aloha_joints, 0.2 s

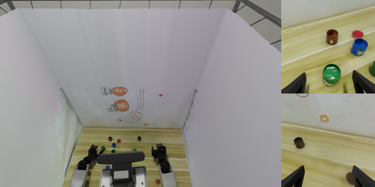R joints 29 -9 -1 125 -6 -27 5, 457 -218 138, 92 14 -37, 15 -99 0, 70. L joints -20 23 3 -105 11 18 28, 500 270 61, 79 -45 -42, -49 -87 0, 67. Camera -62 -65 1332, 69 -3 -72, -6 -100 -1
[-0.350, 0.404, 0.055, -1.840, 0.200, 0.306, 0.490, 0.75, 0.508, -0.156, -0.013, 2.173, -0.109, -0.474, 0.080, 0.77]

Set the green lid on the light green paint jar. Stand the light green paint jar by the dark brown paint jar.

[-0.350, 0.404, 0.055, -1.840, 0.199, 0.306, 0.490, 0.74, 0.482, -0.171, -0.001, 2.153, -0.100, -0.467, 0.131, 0.77]
